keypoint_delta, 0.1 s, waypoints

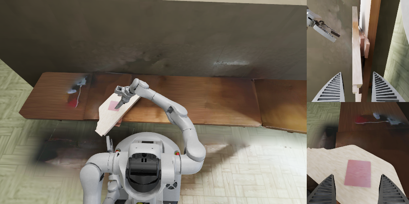R -262 1190 619, -56 83 5, 9 0 100, 107. L -317 1299 341, -25 5 97, 6 100 -4, 71. Camera 1349, 2 89 46, 100 -2 0

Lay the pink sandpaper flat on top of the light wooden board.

R513464501496498495496498504 L500500500501504500500496500
